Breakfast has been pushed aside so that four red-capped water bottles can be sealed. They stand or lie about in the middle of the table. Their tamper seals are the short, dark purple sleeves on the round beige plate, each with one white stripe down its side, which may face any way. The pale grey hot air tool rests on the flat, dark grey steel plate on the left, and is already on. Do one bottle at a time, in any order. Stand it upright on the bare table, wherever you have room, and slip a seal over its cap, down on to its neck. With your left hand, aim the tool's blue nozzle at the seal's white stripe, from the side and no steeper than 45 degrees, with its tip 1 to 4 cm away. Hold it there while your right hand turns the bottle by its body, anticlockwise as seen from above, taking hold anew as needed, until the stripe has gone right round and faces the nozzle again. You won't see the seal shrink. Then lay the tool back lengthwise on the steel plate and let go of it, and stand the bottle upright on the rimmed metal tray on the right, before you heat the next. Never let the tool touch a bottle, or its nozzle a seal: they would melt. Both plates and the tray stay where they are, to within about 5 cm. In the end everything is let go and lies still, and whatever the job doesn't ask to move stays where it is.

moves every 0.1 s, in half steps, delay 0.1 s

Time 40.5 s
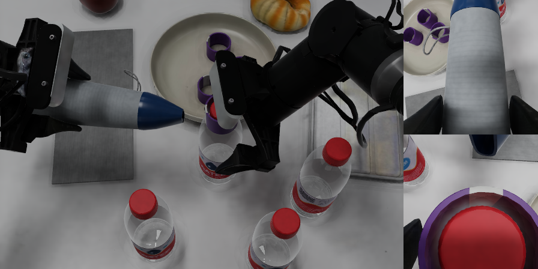C563 R503645321443582490487502599084 L463630327550584522486533407054

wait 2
R500498502 L478500503
R503498504 L457500507
R503498504500500500460 L441506509494490501490
R500498502500500500460 L436510506488480502490
R500500502500502500465 L456522503476456502490
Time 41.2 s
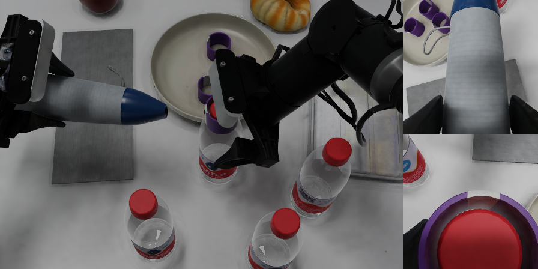C563 R503645322443581490486502599063 L456630329549584523488532406054

R502502502500502498480 L474532502466436501490
R503464506504504501480 L494540503465416499490
R501428508509508503480 L508544509469406497490
R526426526514532498490 L515548516477404494490
R552428544519556493490 L513550520484402490490
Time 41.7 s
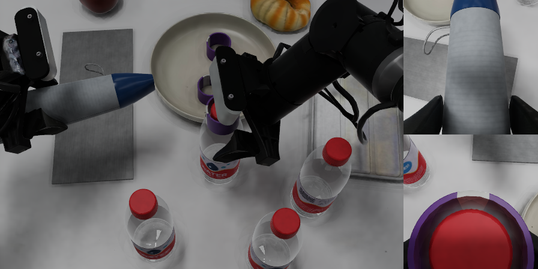C563 R503642322443582491489503599055 L454637329538589526535512407054

R580438560521578491490 L509548533487406492490
R600448569521590491490 L503546544487408494490
R606444580519586495490 L501542559489410498490
R606436590518580499490 L501534569494410499490
R601442597509568503490 L505528580504412499490
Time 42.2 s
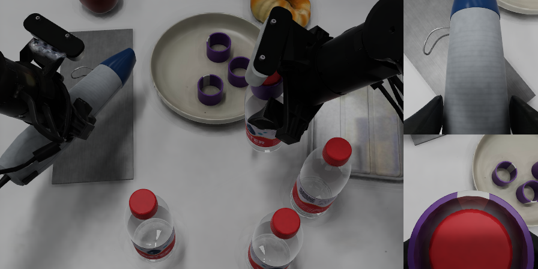C563 R519634331454586523537495593055 L456648335518593532585501448054

R599450602501558504490 L505528584510414500490
R601452613501550506490 L506536576516426499490
R604456617501546508490 L505544568518438497490
R600456618508544509490 L502550548516460497490
R595452614514542512490 L503552534514478498490
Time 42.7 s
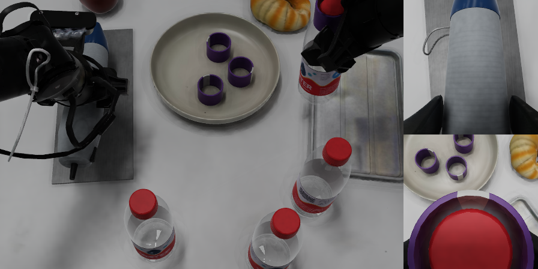C563 R539630352463586535568500573055 L456658348497591540600503501054

R581450602522538513490 L505540521510494498490
R569450592528534512490 L504532512506500499490
R546466570526526510490 L501518506
R527480554526520508490 L501506504
R514488536521514505490 L498504500502504502534
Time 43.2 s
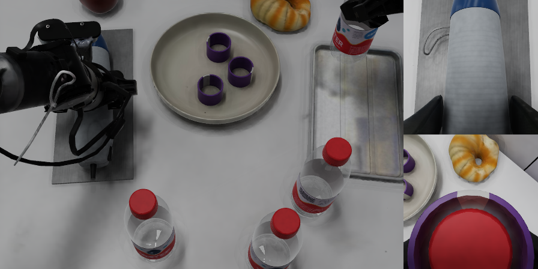C563 R554631368467582547582501557055 L457665351495590544600501508054

R510496525516510501490 L496504501503504504534
R509496519514506500490 L496504499503504504526
R509494519514506500490 L495504497501502504507
R509490519514506500490 L495488497
R509488521514506500490 L493472495
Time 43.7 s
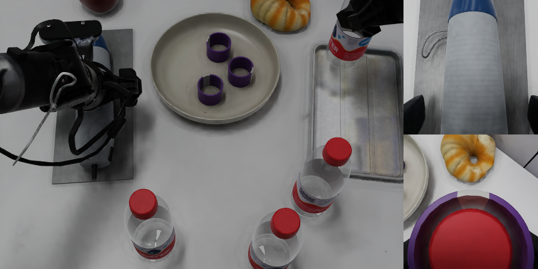C563 R554638369467581548584502555055 L458665352496589545600500508087

R509484521516506499490 L493448497
R509480521516506499490 L491430495
R509502507506502497490 L491426495
R507528493493500497490 L491428493
R507516493495500497524 L491444493
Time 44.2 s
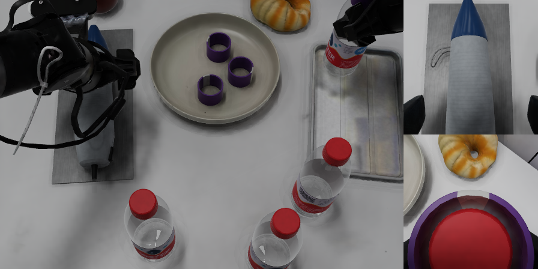C563 R554643369466581548584502555055 L459653353497589546600499507087

R507498495499500496524 L491458493
R508500497499500496517 L489478494
R508498497 L491490495
R513482492 L491498495
R518464485 L491500495
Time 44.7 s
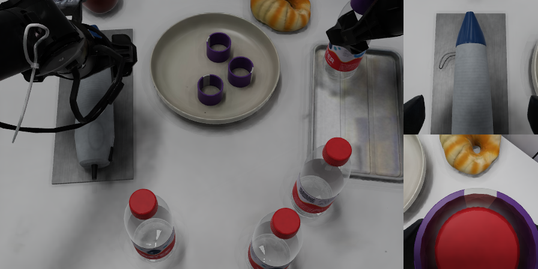C563 R554644369466582546583503555078 L458646352496589545600500508087

R528426471 L491500495
R536398460500504498500 L491500495
R535392454495508497500 L491500495
R530398457491512495500 L491500495
R503422469491516495500 L491500497
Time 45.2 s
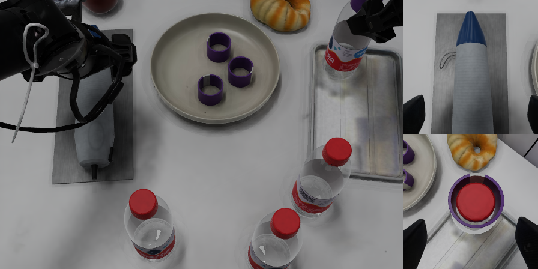C563 R557629362467583545584504555078 L458646352496589545600500508087

R481442481493520493500 L493502497
R435464500501520492489 L496504499
R399476512507518493489 L496504499
R381492529514516496486 L496502499
R383504543518516497491 L496502499
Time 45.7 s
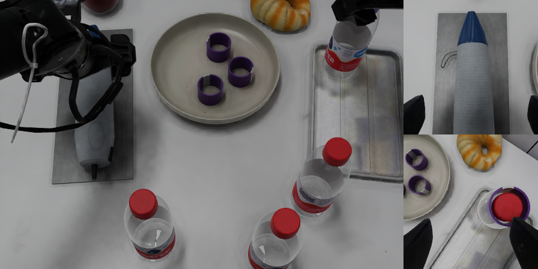C563 R546622360474586544589503545066 L458646352496589545600501508087

R396534557516514499492 L496504499
R403562566512512498500 L496504499
R409588567508510499500 L496502499
R411600567506510499500 L496502499
R414600556508508501500 L496502499
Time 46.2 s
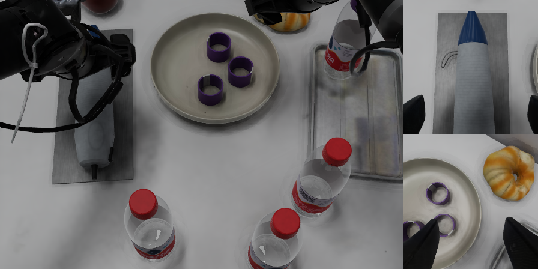C563 R523635369478585548592501539056 L458646352496589545600501508087

R415596548509506503500 L496504499
R429576538511504502500 L496504499
R440558530511504502500 L496502499
R461532522510504500500 L496502499
R475512520510502500500 L496502501
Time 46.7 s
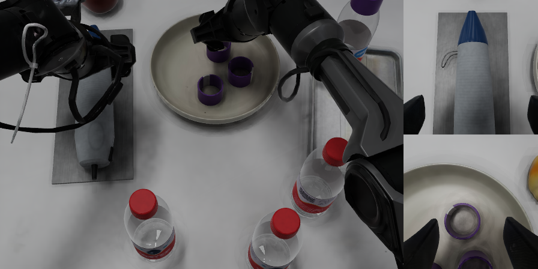C563 R508656375479585548593502537056 L458646352496589545600501508087

R488496516510502500500 L496502499
R494488515510502500500 L496502501
R496484515508500501500 L496502501
R498486512508500501500 L496502499
R498488511508500501500 L496502501
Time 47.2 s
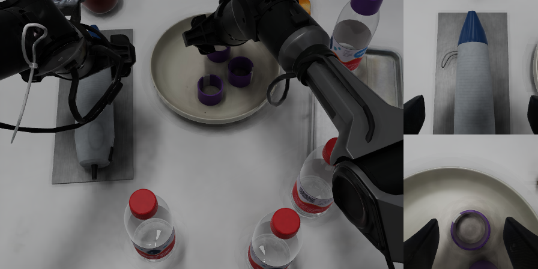C563 R506658376480584550593501536056 L458646352496589545600501508087

R499490508506500501500 L496502501
R499490508506500501500 L496502499
R499490508506500501500 L496502499
R499490508506500499500 L496504501
R499490508506500499500 L496504501
R499490506 L496502501
R499490506 L496504499
R499490506 L496502501
R499490506 L496502501
R499490506 L496502501
R499492506 L496502501
R499492504 L496502501
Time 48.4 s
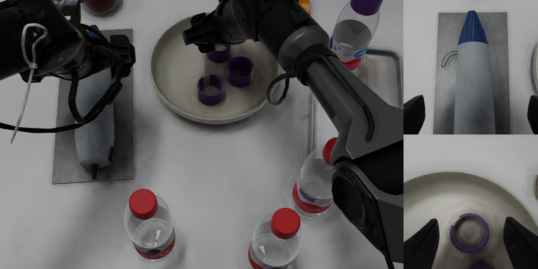C563 R506657376480584551593500536056 L458646352496589545600501508087

R498494502
R498494502
R498494502
R498494502
R498494502
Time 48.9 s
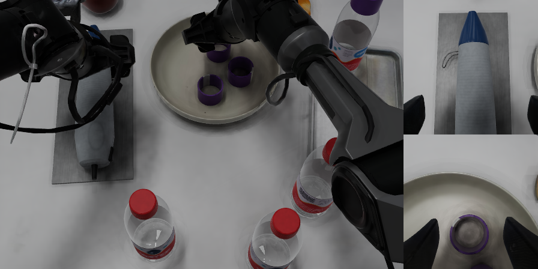C563 R505657377480583552593500536056 L458646352495589545600502507087

R498494502
R498496502
R500496502
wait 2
R500512500
R500528500
R500548498
R499564494
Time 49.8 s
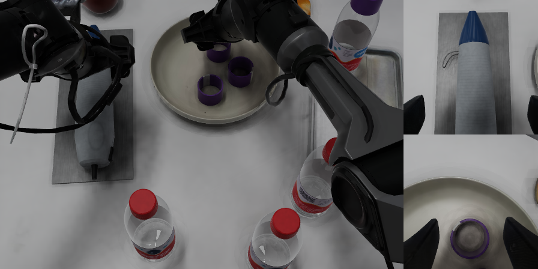C563 R505657378479582553593500536056 L458646352495589545600502507087

R501568492
R501562492
R501542494496500499495
R501526494498500498495
R503518493498500498493
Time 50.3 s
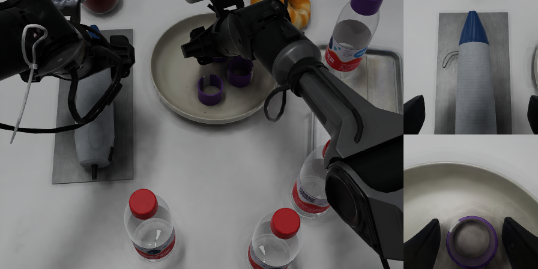C563 R505666377479582553593500536053 L458646352495589545600502507087

R503516493498500500493
R503514493496500499493
R503512493496500499493
R503512493496500501493
R503512493496500499493
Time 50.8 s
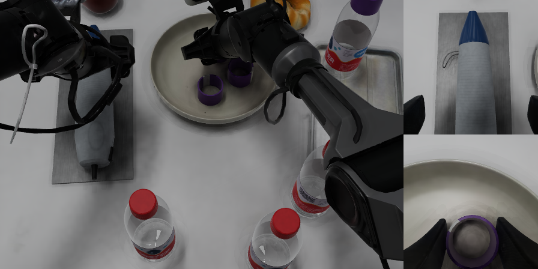C563 R505667377479582554593500536041 L458646352495589545600502507087

R503512493496500499493
R503510495496500501495
R501512494496500501495
R503490493496500499506
R503470495
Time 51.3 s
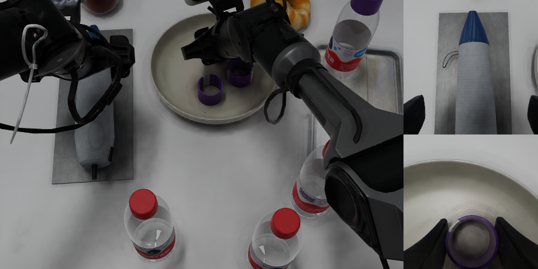C563 R505667377479582554593500536040 L458646352495589545600502507087

R506438487496502501500
R509410480498504500500
R523400454498510500500
R535408428496514501500
R549420399496518499500
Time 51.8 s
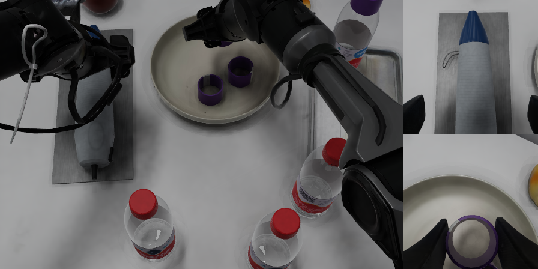C563 R507651374481582555594500533040 L458646352495589545600502507087

R557426388498518500500
R560426381500518502500
R562424381500516502500
R563428376500516502500 L502512500
R565434374502516502500 L502526500
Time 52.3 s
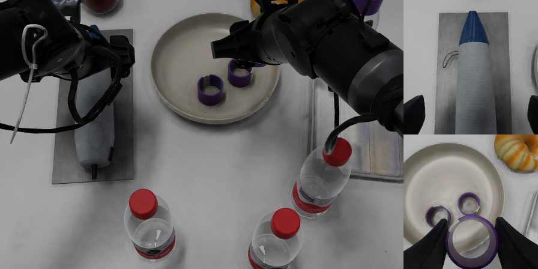C563 R518632350487581557598501521040 L457646352495589545600502507087

R570444367500518500500 L504544499
R574452365500520500500 L506556501
R571462373498520500500 L509562503501498496500
R566470382498520498500 L511562504
R554490406495516497500 L511558504501496496500
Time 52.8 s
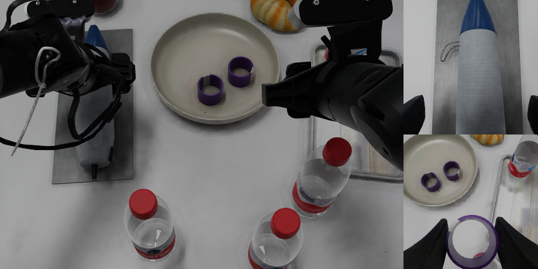C563 R531617325492578562600503509040 L457655351494590544600504507087

R545506426493514495500 L511556502
R531528455489510492500 L511544502
R520540473484506490500 L512534502
R514536484487504492500 L512520502
R510528488491502493500 L512510500
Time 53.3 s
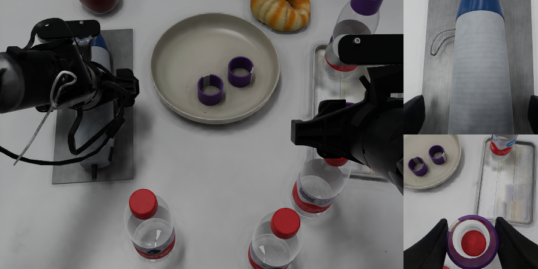C563 R537616314497579561600502502040 L456665351493589544600504509087

R509526491491502495500 L510506498
R507524491491500495500 L510504498
R507522493493500495500 L510504498
R507520493493502495500 L510504498
R507522491493502495500 L510504498
R507520493493500495500 L510504498
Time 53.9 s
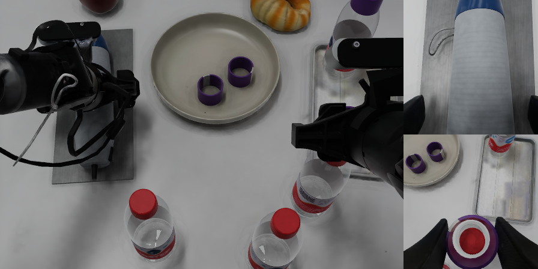C563 R537617313497580560600502502040 L457665351493589545600503509087

R507520493493500495500 L510504498
R507520493493500495500 L506502499
R507520493493500495500
R507520493493500495500
R507520493493500495500
R507520493493500495500
R507520493493500495500
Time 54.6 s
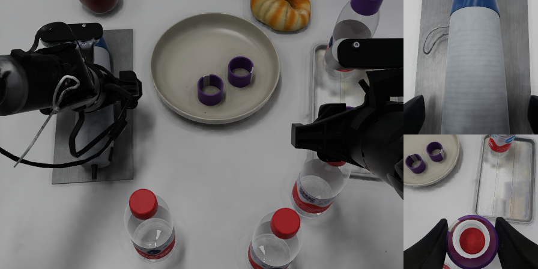C563 R538617313498580560600502502040 L458666351494589545600502509087

R505518493493500495500
R503512495495502497500
R502506498
R504504497
R504504497
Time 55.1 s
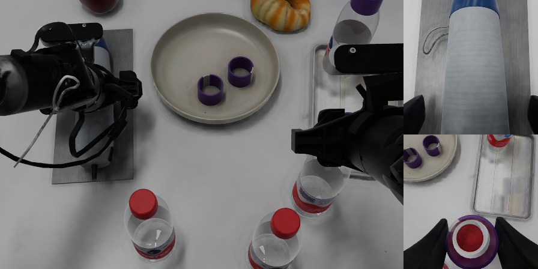C563 R538619313499582558600500502040 L458666351494589545600502509087

R502504500
R502502500
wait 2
R502506500498500498500
R500512500496500499500
R500516500495500497500
R500518500493500497500
R500514498
R500508498
R500504498
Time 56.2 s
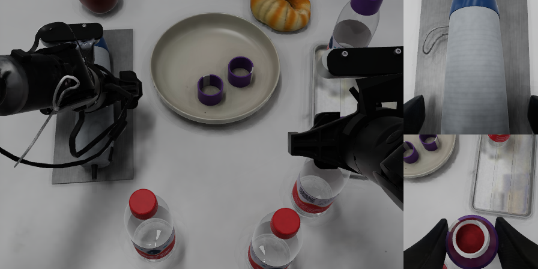C563 R538621313500583556600498502040 L458666351494589545600502509087

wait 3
R500506498
R499510496498500498500
R500514498496500499500
R500516498
R500516500495500497500
R498516500
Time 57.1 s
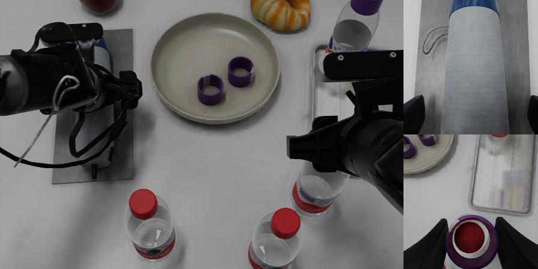C563 R538624312501584554600497502040 L458666351494589545600502509087

R498516500
R500516500
R498514502
R498516502
R498518502
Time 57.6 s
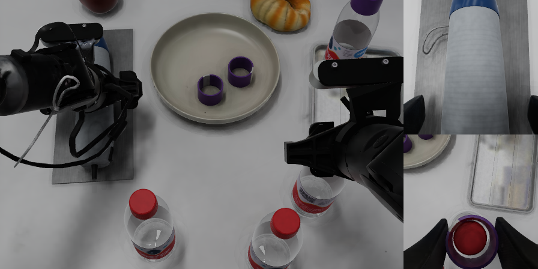C563 R538627312502585552600496502040 L458666351494589545600502509087

R498516502
R498516502
R500518502
R500518500
R500520500
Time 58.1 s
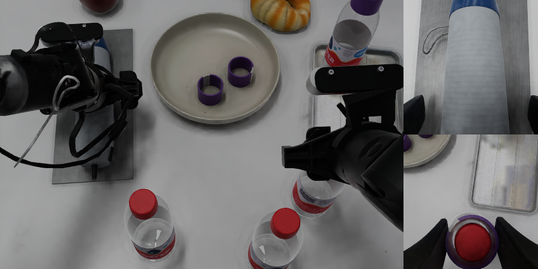C563 R538629313502585553600496502040 L458666351494589545600502509087

R502522500
R500500500500500500500
R500500500
hold
hold
R500502498500500500540
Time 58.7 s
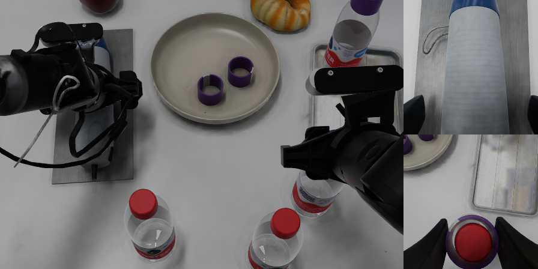C563 R538630313501584554600497502040 L458666351494589545600502509087

R500502498500500500540
R500500500500500500532
R500500500500500500513
R502514498500506502500
R501528496502512502500
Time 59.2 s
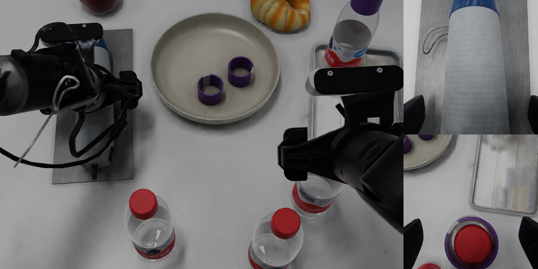C563 R538630313502584554600497502084 L458666351494589545600502509087

R501546496505520503500
R500554498507524503500
R498554500507524505500
R498552500509524505500
R498542500509520505500
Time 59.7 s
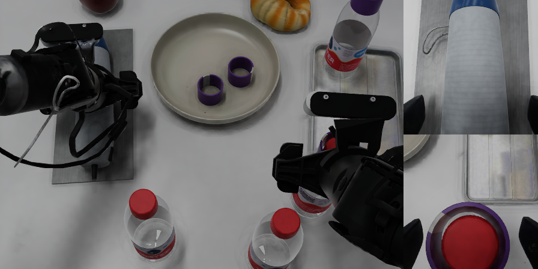C563 R539640311510584554599496487085 L458666351494589545600502509087

R496532501507516505500
R496516503505508503460
R494504501503502504460
R494500501502498502465
R496500501502498502480
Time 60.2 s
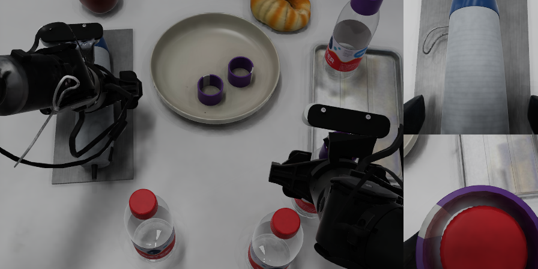C563 R539645311513582555598499478056 L458666351494589545600502509087

R498500500502498502480
R498500500502498502480
R497462509507500503490 L500500500500500500460
R496422515511500504490 L500498500500500500460
R484412527511496506490 L500498500500500500460
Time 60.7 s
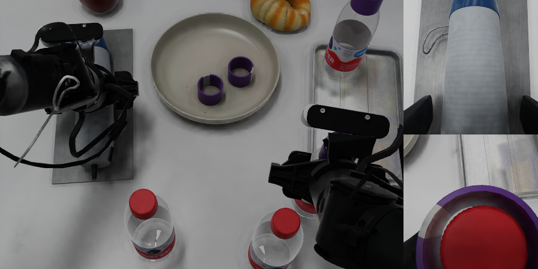C563 R539645311514582555598498479056 L458666351494589545600502509064

R476408538511492508490 L500498500500500500475
R448426565514480510490 L500500500502500500476
R426442585514472512490 L500500502502500500476
R426454585514474510490 L508466509506500497490
R435460575513478508490 L511432517509502494490
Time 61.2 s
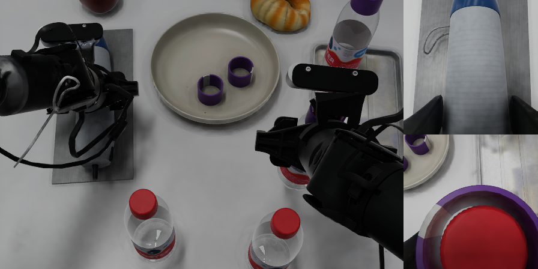C563 R532635320507582557599500488056 L458666351494589545600502509054

R458482551513484506490 L514410510508512497490
R475500536513488504490 L517390505508520497490
R486504525511492504490 L526392488506542497490
R491502518511494504490 L534400474504562499490
R492496515509496505490 L542410469510580500490
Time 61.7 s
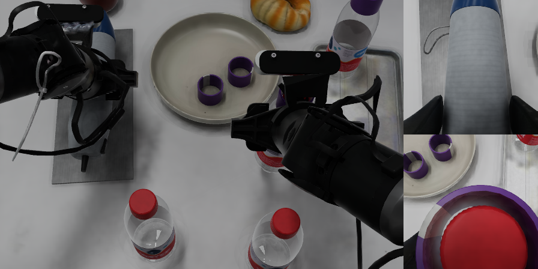C563 R526640326502581558600500497056 L461654349501590544600502493054

R492494513509498507490 L539416467514586502490
R490490516509498507490 L537418476521588503490
R490490516511498506490 L538414486527590504490
R490486516511498506490 L536412500529590505490
R490484514509498507490 L534410511528590508490
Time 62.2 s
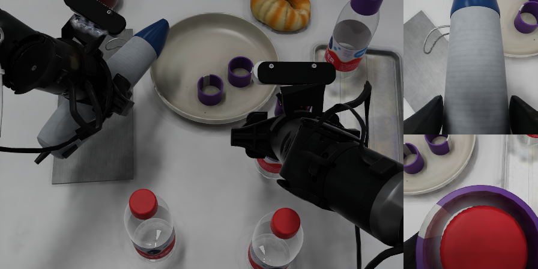C563 R526644326503582558600499497055 L468643341524589538577507436054

R499496504503500504490 L530412522524592510490
R506512497498502500490 L527412528520594511490
R506504499498504500530 L523422529522598509490
R508500499500504500530 L520432525521602505490
R508500499500510500522 L523440519526600498490
